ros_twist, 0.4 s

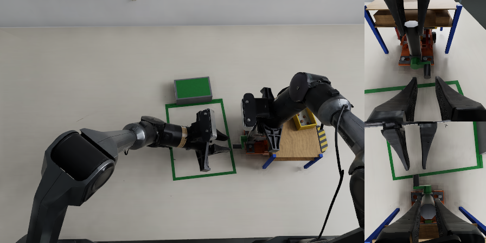R 307 -196 104, 0 29 -96, 100 -2 0, 22. L 286 -121 54, 1 -87 -49, -100 -2 0, 28. Camera 3 3 850, 41 -1 -91, -2 -100 0

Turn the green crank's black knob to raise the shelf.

right_twist: {linear: {x: 0.016, y: 0.071, z: 0.000}, angular: {x: 0.00, y: 0.00, z: -0.16}}
right_gripper: {position: 0.000}
left_twist: {linear: {x: 0.026, y: 0.076, z: 0.002}, angular: {x: -0.01, y: 0.01, z: -0.15}}
left_gripper: {position: 0.028}
